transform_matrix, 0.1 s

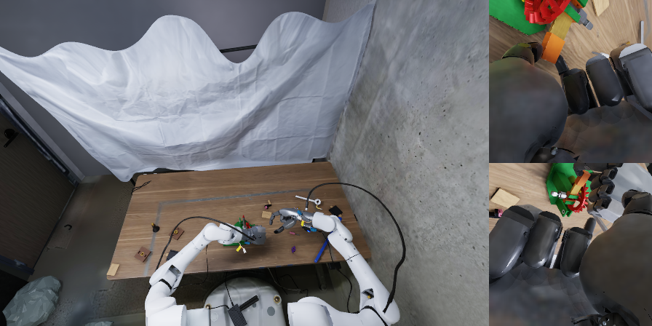R 420 -187 233, -35 54 -77, -94 -23 27, 43, tips -73 -139 221, -72 -193 222, -31 -144 124, -10 -148 121, 4 -150 111. L 434 -96 94, 50 5 -87, 17 -99 4, 18, tips -48 147 223, -47 175 224, -23 143 133, -4 147 129, 11 154 117. Camera -90 -40 1311, 67 -1 -75, -6 -100 -3
right matrix: 0.033 -0.936 -0.349 0.420 -0.812 -0.229 0.537 -0.187 -0.583 0.266 -0.768 0.233; gripper: 0.043; thumb: -0.073 -0.139 0.221; index: -0.072 -0.193 0.222; middle: -0.031 -0.144 0.124; ring: -0.010 -0.148 0.121; little: 0.004 -0.150 0.111
left matrix: 0.851 0.167 0.497 0.434 0.162 -0.985 0.053 -0.096 0.499 0.036 -0.866 0.094; gripper: 0.018; thumb: -0.048 0.147 0.223; index: -0.047 0.175 0.224; middle: -0.023 0.143 0.133; ring: -0.004 0.147 0.129; little: 0.011 0.154 0.117

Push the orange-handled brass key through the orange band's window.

right matrix: 0.034 -0.936 -0.349 0.420 -0.811 -0.230 0.537 -0.187 -0.583 0.265 -0.768 0.233; gripper: 0.045; index: -0.072 -0.192 0.222; ring: -0.010 -0.148 0.122
left matrix: 0.854 0.166 0.493 0.440 0.164 -0.985 0.047 -0.095 0.493 0.041 -0.869 0.094; gripper: 0.000; little: 0.011 0.155 0.117
